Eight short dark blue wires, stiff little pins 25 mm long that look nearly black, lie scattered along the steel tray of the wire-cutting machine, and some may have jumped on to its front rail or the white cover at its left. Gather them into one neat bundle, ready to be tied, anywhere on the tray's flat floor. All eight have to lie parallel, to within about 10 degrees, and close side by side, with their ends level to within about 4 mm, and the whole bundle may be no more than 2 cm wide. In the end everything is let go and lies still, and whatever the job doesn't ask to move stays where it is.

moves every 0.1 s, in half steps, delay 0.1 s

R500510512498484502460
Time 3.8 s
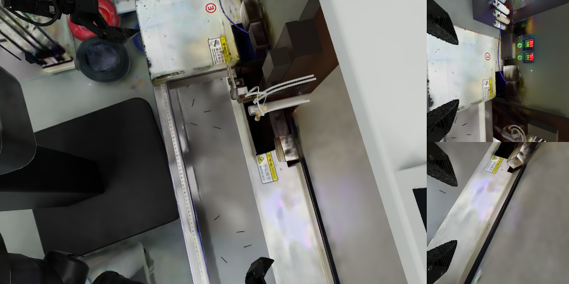C581 R541683209542583535566499425095e436640211 L460680357580558514517500402095e332609327

R497520526495468505460
R488528530490444508460e517472418
R484532532488428508460e528458399
R473534513482424507460
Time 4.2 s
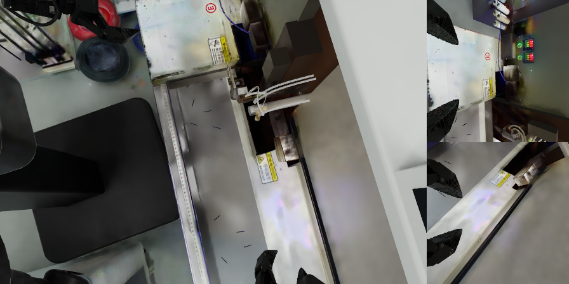C581 R540687216528585544585499448056e439637203 L460680357580558514517500402095e332609327

R469534517482422507464
R467530516481422505476
R469526517482424501489e549452442
R467526516484424499500e550450448
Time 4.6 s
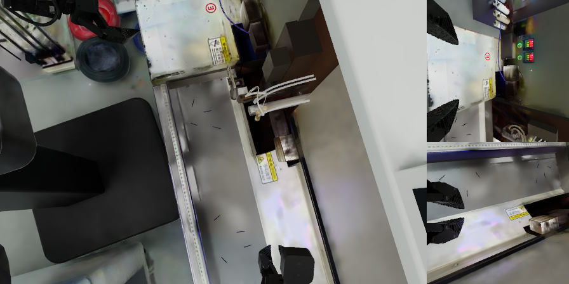C581 R533693221500591542600499502017e447629190 L460680357580558514517500402095e332609327

R462526509482422499500
R464524510483422495500
R465522512485422493500
R465522512487424492500e543466485
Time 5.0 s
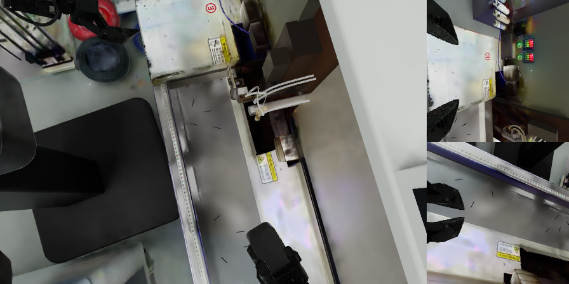C581 R525698224483595526583500556015e456621183 L460680357580558514517500402095e332609327

R465522514490424490500e539470489
R464520508488422488500
R463520512492422486500
R465520516496424487500
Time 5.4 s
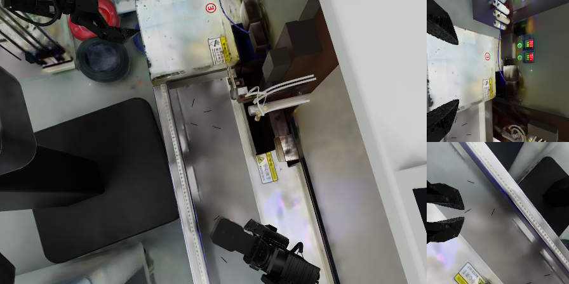C581 R518703227481598508539500592015e463617182 L460680357580558514517500402095e332609327

R463520516496424487500
R462518518499422486500
R462518518501422484500
R463520516502422486500
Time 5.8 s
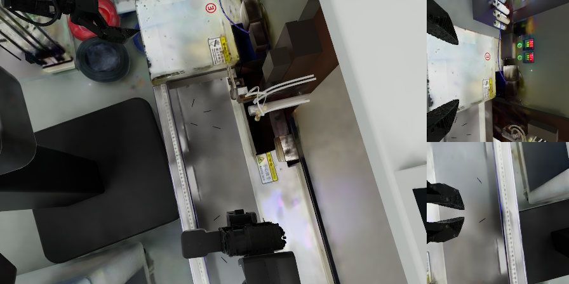C581 R510708230491600498484501599015e465616183 L460680357580558514517500402095e332609327

R458522517504424489500
R466520518505446493500
R469518517505464497500e507476481
R482512507502482498500e513474482
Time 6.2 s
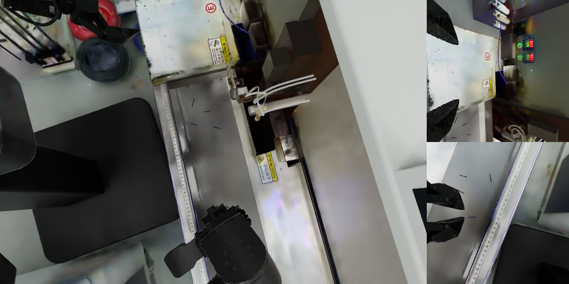C581 R504712234500600499442500581015e464616183 L460680357580558514517500402095e332609327

R497502491498494498500
R505498497
hold
hold
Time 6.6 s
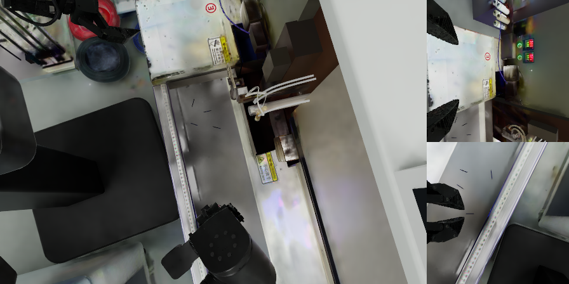C581 R503713235501600500438501578015e465614181 L460680357580558514517500402095e332609327

hold
R498518500
R498534502
R493540505
R493538505e511500508
R497528504e513496504
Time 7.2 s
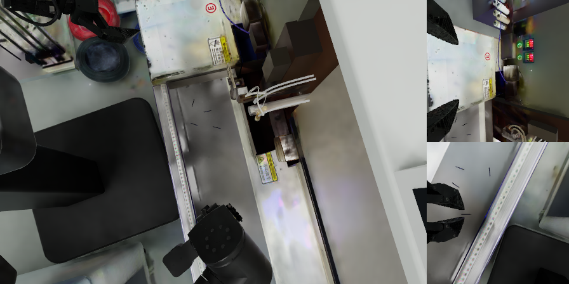C581 R502719235501600500438501578015e465615182 L460680357580558514517500402095e332609327

R501520496
R504514499
R500512502
R499508504
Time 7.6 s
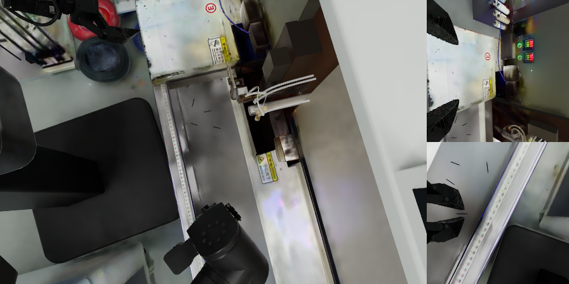C581 R502723234501600499438501578015e466615183 L460680357580558514517500402095e332609327

R499506504
R499506504
R501504504
R499502504e510494502
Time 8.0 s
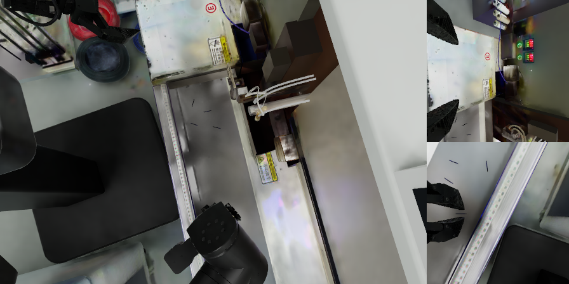C581 R502724234501600499438501578015e466615183 L460680357580558514517500402095e332609327

Re510494500
hold
hold
hold
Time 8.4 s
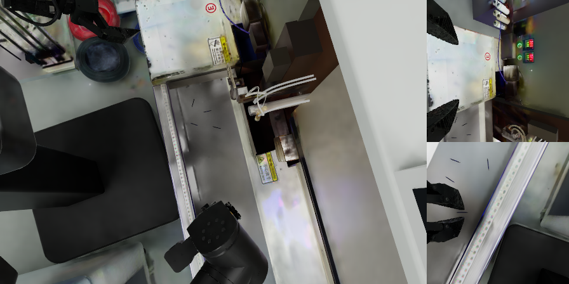C581 R503724235501600500438501578015e467614183 L460680357580558514517500402095e332609327

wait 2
R500502498
R500504498
R500504498
R500504498
R498504498
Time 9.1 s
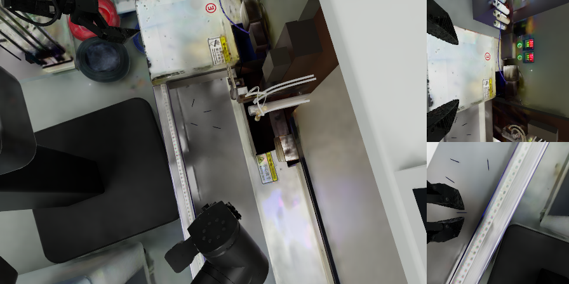C581 R503724235501600500438501578015e467614183 L460680357580558514517500402095e332609327

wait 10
R500502498
hold
R498502498498500500484
R498502498498500500484
R500502498500500500490
R498498498
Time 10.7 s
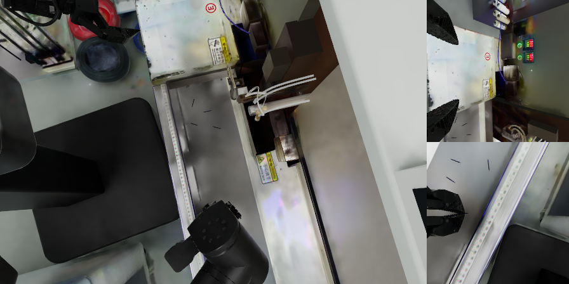C581 R503724235501600500438501578000e467614183 L460680357580558514517500402095e332609327

hold
hold
R502484502
R501470504
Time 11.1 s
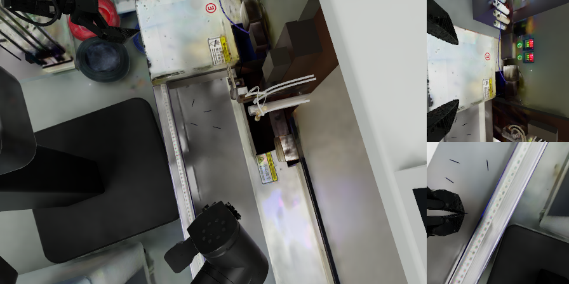C581 R502724235500600499438501578000e467614183 L460680357580558514517500402095e332609327

R506468511
R505472515
R506482513
R506492509
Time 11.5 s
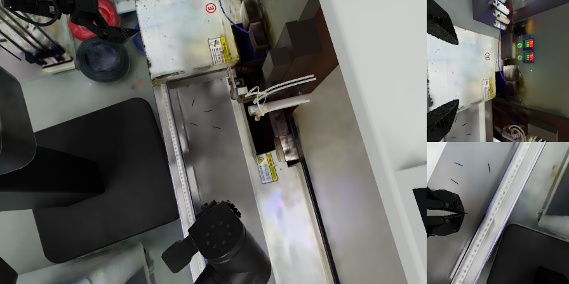C581 R502719236500600499438501578000e468613182 L460680357580558514517500402095e332609327

R503496507
R503496507
R503496505
R503498505
R503498505
R502498502
hold
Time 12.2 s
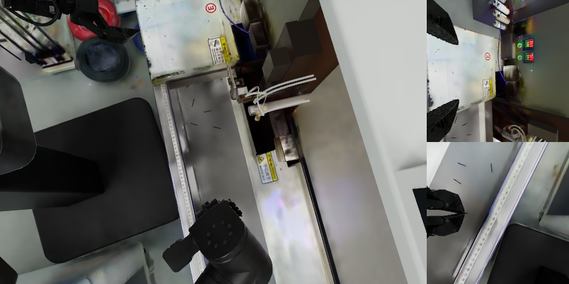C581 R502718237501600499438501578000e468613182 L460680357580558514517500402095e332609327

hold
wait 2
R498494514500510500500
R495488528500518500500
R488490555500528500500
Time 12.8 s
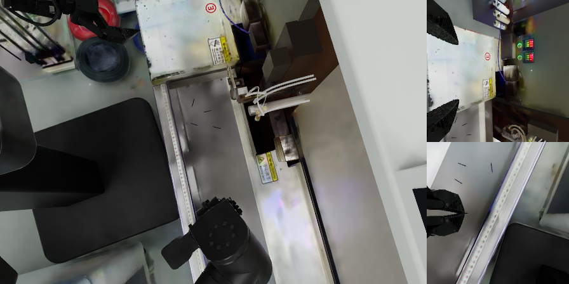C581 R502717238501600499441501581000e467614183 L460680357580558514517500402095e332609327

R483492574500538500500
R474494597504540503500
R471494605504540503500
R472494613504540503500
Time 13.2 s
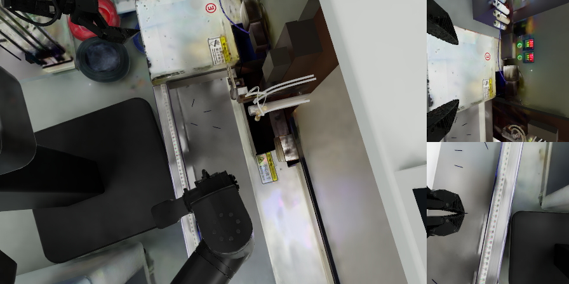C581 R500714252501600498465502594000e464622190 L460680357580558514517500402095e332609327

R469496616504538503500
R469496616504538501500
R467496616502540500500
R463498617502540502500
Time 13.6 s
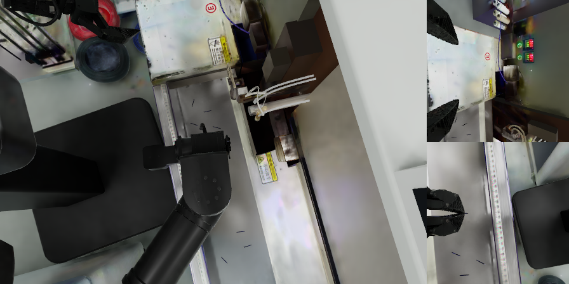C581 R497713273501600498495502600000e458632203 L460680357580558514517500402095e332609327

R464500620504538503500
R470502600504538503500e479522573
R473504584504538503500e483514560
R484506554500526500500
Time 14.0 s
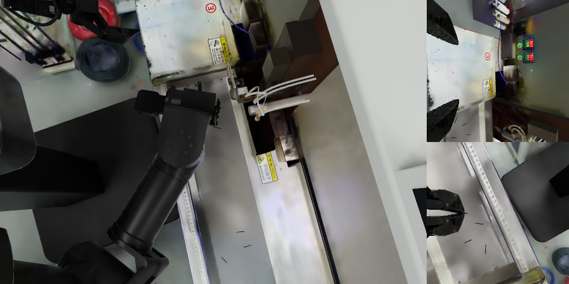C581 R491713293500600499524501597000e451639219 L460680357580558514517500402095e332609327

R484506542502516502500
R491504519500508502500
R495502507e511498498
R498502502e512496492
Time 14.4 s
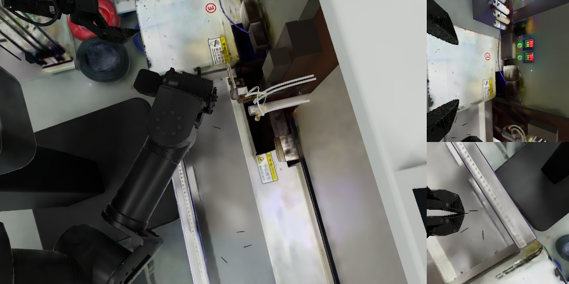C581 R489714300499600499535501594000e449640225 L460680357580558514517500402095e332609327

R502502498
hold
hold
hold
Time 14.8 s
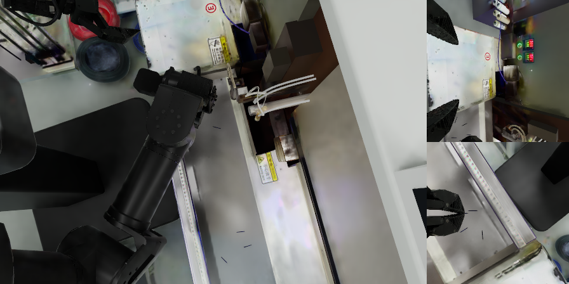C581 R489714300499600499535501594000e451640224 L460680357580558514517500402095e332609327

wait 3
R496512499
R492524499
R490532498
R490532498e516496493
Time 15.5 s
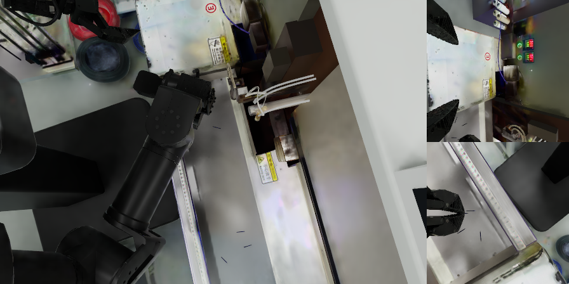C581 R489718300500600499535501594000e451640224 L460680357580558514517500402095e332609327

R494526501e522494492
R503520496
R504514499
R502510500
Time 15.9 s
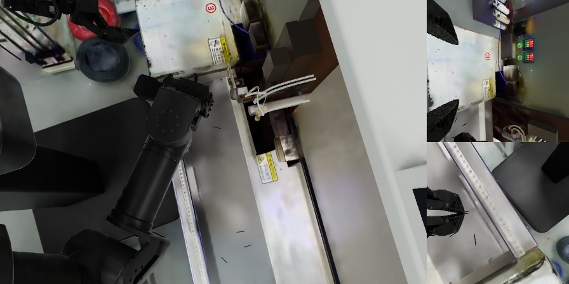C581 R487723300499600499535501594000e453639224 L460680357580558514517500402095e332609327

R502504502
Re511496496
Re511496494
hold
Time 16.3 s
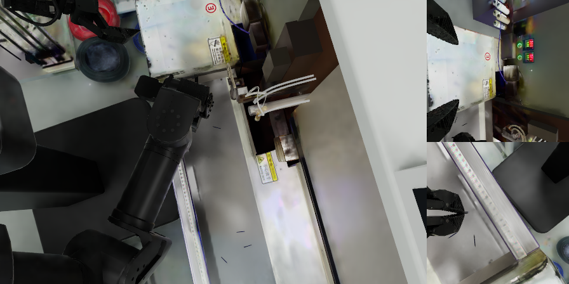C581 R487724299499600498535502594000e454639223 L460680357580558514517500402095e332609327

hold
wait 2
R502500502502500498514
R502500502502500498509
R500500500500500500506
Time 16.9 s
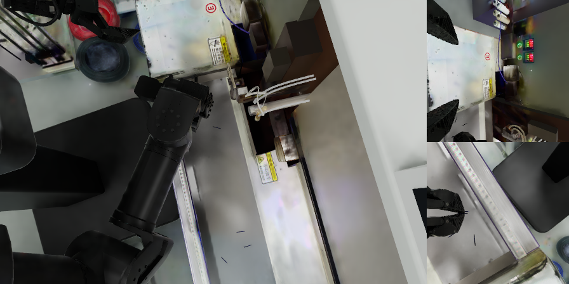C581 R488724300500600499535501594005e454638223 L460680357580558514517500402095e332609327

hold
hold
hold
R501484504500488500500
R505468507500478500500
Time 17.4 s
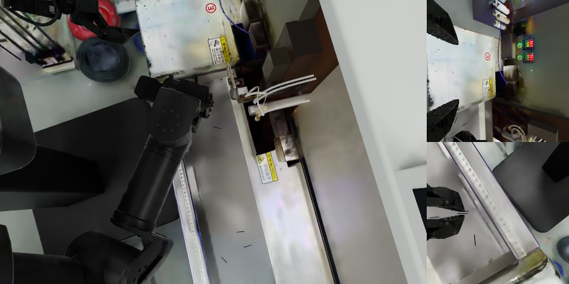C581 R487723300499600499533501594007e455638223 L460680357580558514517500402095e332609327

R521460516502462498507
R530460524502450498507
R542468528501448496506
R547474533501448496500e585458536
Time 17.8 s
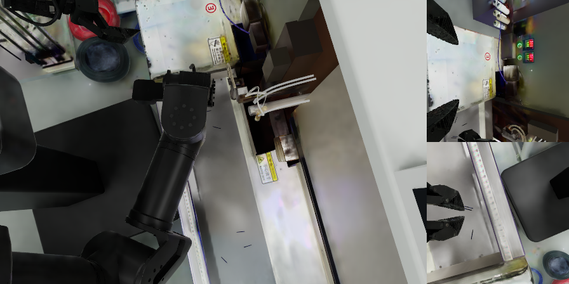C581 R489717303498600499504501600013e464635224 L460680357580558514517500402095e332609327

R541480532501462496500e571462535
R544484526499476494500
R521492516501488496500
R506494511
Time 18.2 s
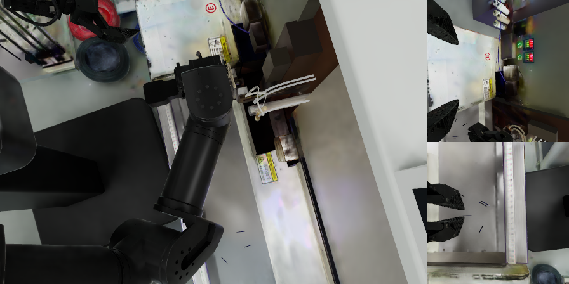C581 R496714308500600499481501598014e475629230 L460680357580558514517500402095e332609327

R499496504
hold
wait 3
R502514500
R502528500
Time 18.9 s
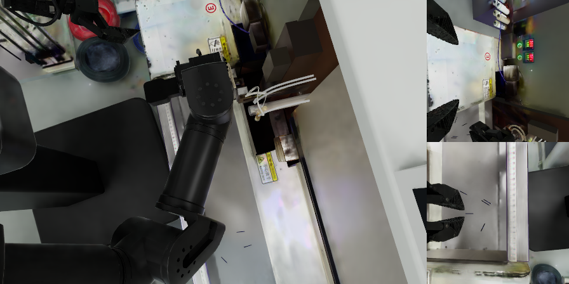C581 R496714309501600500479501598014e475629230 L460680357580558514517500402095e332609327

R500534498
R500530502
R500526502
R500522502
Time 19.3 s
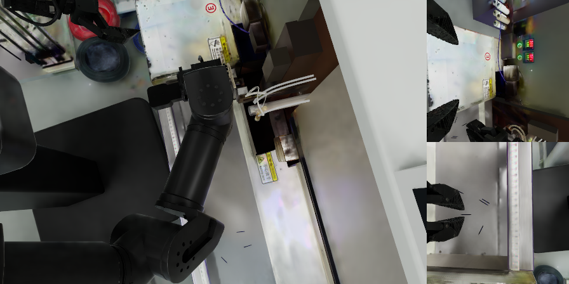C581 R497720308501600499480501598014e475629232 L460680357580558514517500402095e332609327

R500518502
R500514502e511492508
R499508504e513492506
R504504501
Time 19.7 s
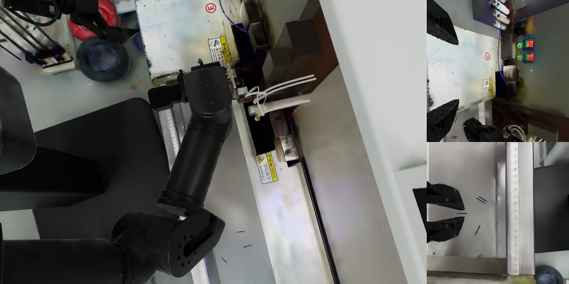C581 R496724309501600500479500598014e475629233 L460680357580558514517500402095e332609327

R504504499
R502504498
R500504498
R500504498
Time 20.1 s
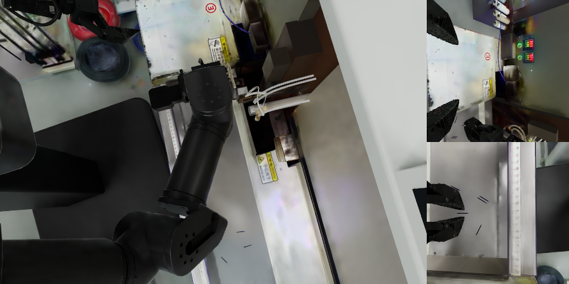C581 R497724309501600500479500598015e476628233 L460680357580558514517500402095e332609327

R500504498498500500485
R500504498498500500485
R498504498500500500490
R497506495
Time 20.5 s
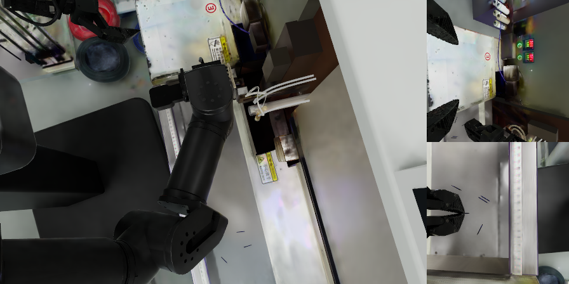C581 R497724309501600500479501598000e476628234 L460680357580558514517500402095e332609327

R497506495
R497504495
R495492495
R495478493
R495470493
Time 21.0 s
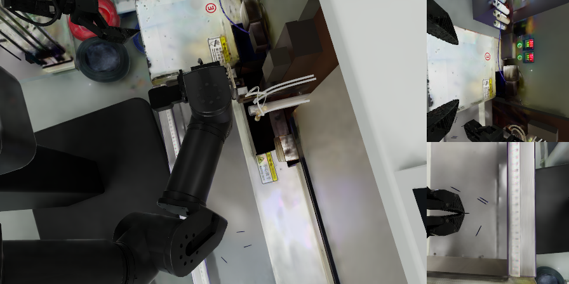C581 R496723308501600499479501598000e476628232 L460680357580558514517500402095e332609327

R497470493
R497482493e508494487
R500492498e509492496
R504496501
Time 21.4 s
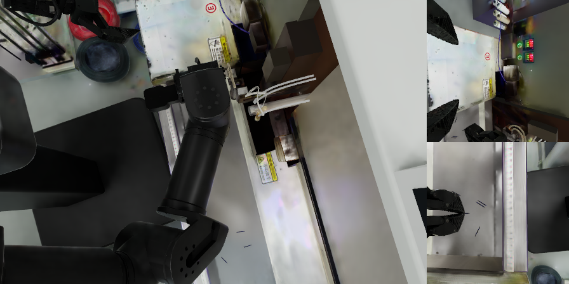C581 R495719307501600499479501598000e477628229 L460680357580558514517500402095e332609327

R503496505
R503496505
R503496505
R502498502
hold
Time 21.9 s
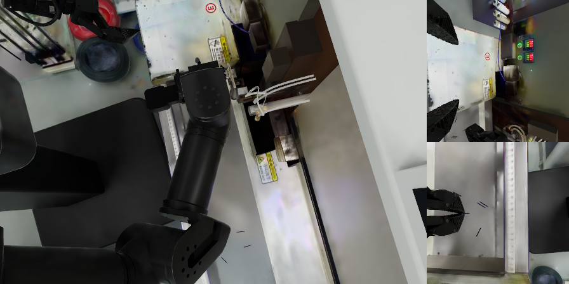C581 R496719307501600499479501598000e477628228 L460680357580558514517500402095e332609327

hold
R491498494500512502500
R482498485500526502500
R474504477500546502500
R470508472500558502500
R466514476499554504500
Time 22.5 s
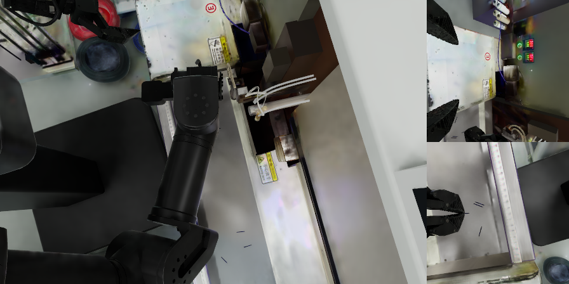C581 R494718305501600499504501600000e472631225 L460680357580558514517500402095e332609327

R467520478499546504500
R476522486500528502500
R481520493502516502500
R492516497502510500500
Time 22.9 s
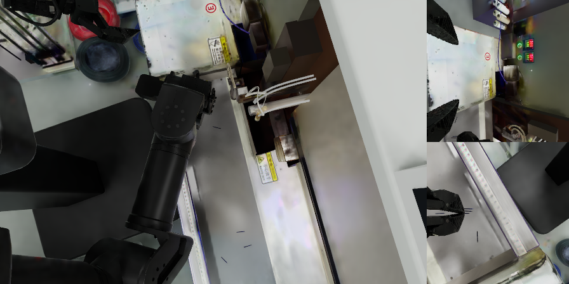C581 R489721301500600499531501595000e463635222 L460680357580558514517500402095e332609327

R496512497
R496506499
hold
Re508496501
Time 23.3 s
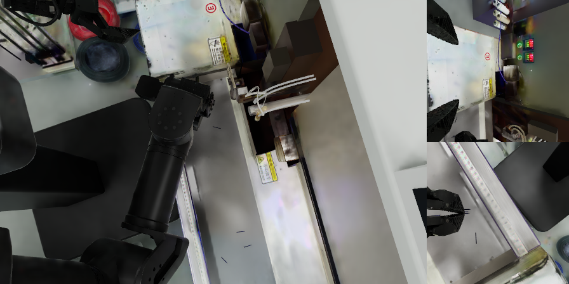C581 R488723300500600500534500594000e462636221 L460680357580558514517500402095e332609327

Re508496501
R503500496
hold
hold
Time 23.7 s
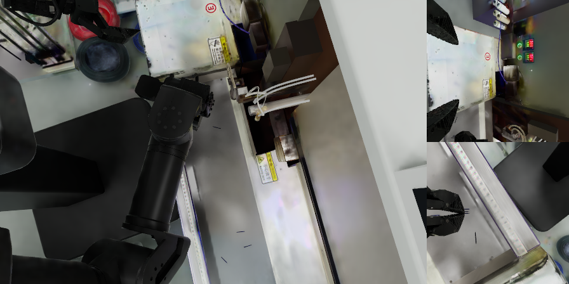C581 R488723300500600500534500594000e462635221 L460680357580558514517500402095e332609327

hold
hold
hold
hold
hold
R502500502
R504500503
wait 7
R500500500500500500514
R500500500500500500509
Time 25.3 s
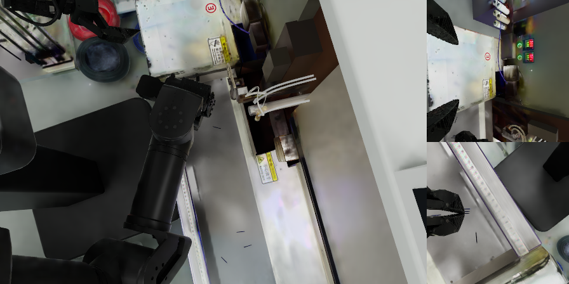C581 R489723301500600500534500594001e463635222 L460680357580558514517500402095e332609327

R500500500500500500506
hold
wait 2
R504486499
R509470497500498500500
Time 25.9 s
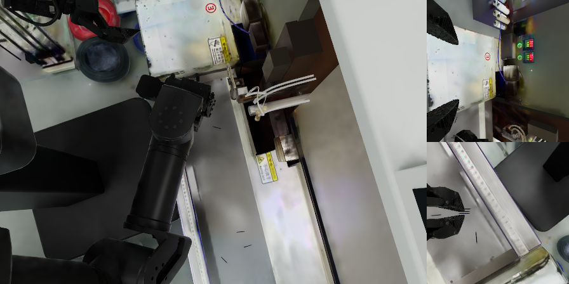C581 R489723301500600500534500594007e463635221 L460680357580558514517500402095e332609327

R528462493500494500508
R545462486498492500508
R562468483499492496506
R564476483501492494500
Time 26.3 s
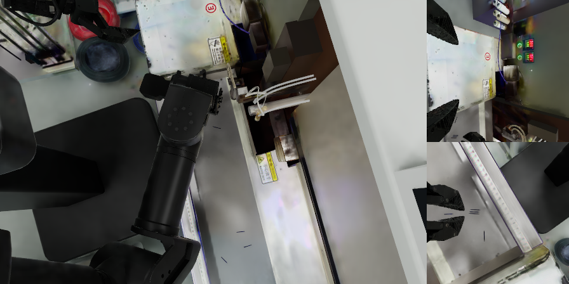C581 R493716299499600499529501596013e467633220 L460680357580558514517500402095e332609327

R554486483501494496500
R544492483
R524496490
R511498494
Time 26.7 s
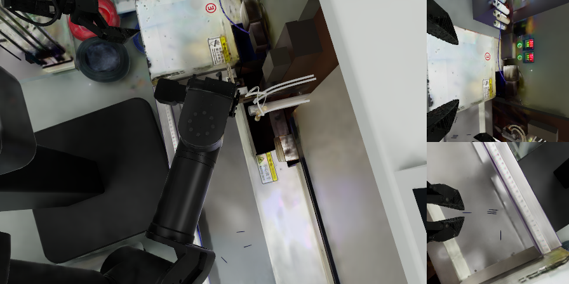C581 R502714297501600500526500597014e471630218 L460680357580558514517500402095e332609327

hold
hold
hold
hold
